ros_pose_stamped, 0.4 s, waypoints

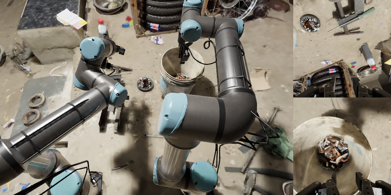R 566 -271 329, 0 1 -100, -100 0 0, 43. L 589 73 418, 77 -12 -63, 32 92 22, 39. Camera -120 -47 1004, 56 -2 -83, -7 -100 -2
right_pose: {position: {x: 0.5664, y: -0.2706, z: 0.3291}, orientation: {x: -0.707, y: 0.707, z: 0.001, w: 0.003}}
right_gripper: {position: 0.0427}
left_pose: {position: {x: 0.5888, y: 0.0735, z: 0.4177}, orientation: {x: 0.197, y: 0.880, z: 0.027, w: 0.432}}
left_gripper: {position: 0.0392}

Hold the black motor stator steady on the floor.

right_pose: {position: {x: 0.5664, y: -0.2706, z: 0.3292}, orientation: {x: -0.707, y: 0.707, z: 0.001, w: 0.003}}
right_gripper: {position: 0.0423}
left_pose: {position: {x: 0.5952, y: 0.0216, z: 0.4494}, orientation: {x: 0.227, y: 0.860, z: 0.027, w: 0.456}}
left_gripper: {position: 0.0390}
